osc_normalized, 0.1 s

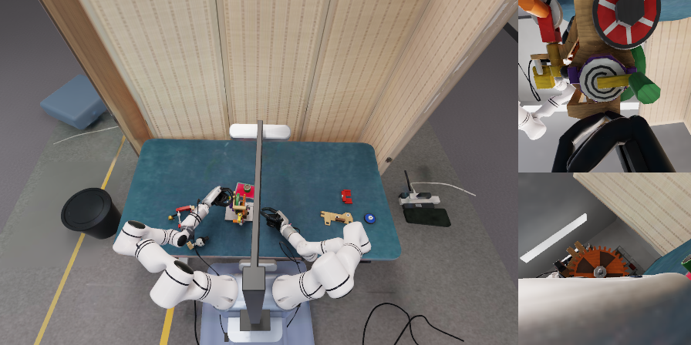R 385 -34 121, 54 74 41, 72 -14 -68, 30, tips -25 95 122, -43 119 146, -35 73 84, -48 74 69, -61 80 56. L 415 99 193, -7 -99 8, 100 -6 5, 0, tips 21 96 104, 51 105 132, 44 73 82, 57 75 69, 70 80 55. Camera -156 -2 1303, 54 -1 -84, -1 -100 1

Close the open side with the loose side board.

[-0.009, -0.077, -0.022, -0.057, -0.010, 0.008, 0.43, 0.000, 0.000, 0.000, 0.000, 0.000, 0.000, 0.000, 0.000, 0.000, 0.000, 0.000, 0.000, 0.000, 0.000, 0.000, 0.000, 0.000, 0.000, 0.000, 0.000, 0.000, 1.00, 0.000, 0.000, 0.000, 0.000, 0.000, 0.000, 0.000, 0.000, 0.000, 0.000, 0.000, 0.000, 0.000, 0.000, 0.000]
